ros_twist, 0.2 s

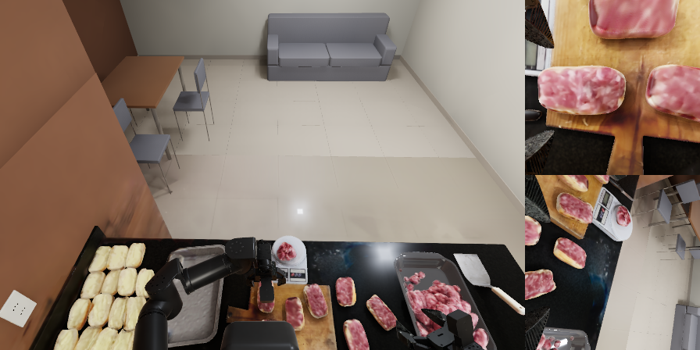R 265 -449 272, 75 30 -59, 37 -93 -1, 95. L 416 -10 78, 1 -1 -100, -6 100 -1, 94. Camera -43 -23 1188, 70 3 -71, 3 -100 -1

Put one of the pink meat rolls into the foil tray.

right_twist: {linear: {x: 0.000, y: 0.000, z: 0.000}, angular: {x: 0.00, y: 0.00, z: 0.00}}
right_gripper: {position: 0.095}
left_twist: {linear: {x: -0.015, y: 0.015, z: -0.038}, angular: {x: 0.04, y: 0.00, z: 0.04}}
left_gripper: {position: 0.084}
